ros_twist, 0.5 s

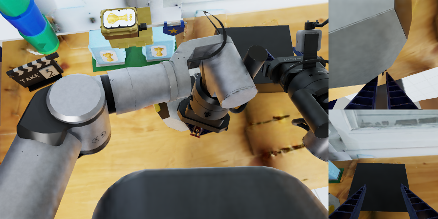R 458 -299 220, 83 4 -55, 5 -100 1, 71. L 280 -88 130, -17 7 -98, -36 -93 -1, 18. Camera 139 2 888, 26 -1 -97, -4 -100 0

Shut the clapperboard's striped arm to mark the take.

right_twist: {linear: {x: 0.000, y: 0.000, z: 0.000}, angular: {x: 0.00, y: 0.00, z: 0.00}}
right_gripper: {position: 0.072}
left_twist: {linear: {x: 0.002, y: 0.015, z: 0.122}, angular: {x: -0.31, y: -0.09, z: 0.12}}
left_gripper: {position: 0.026}
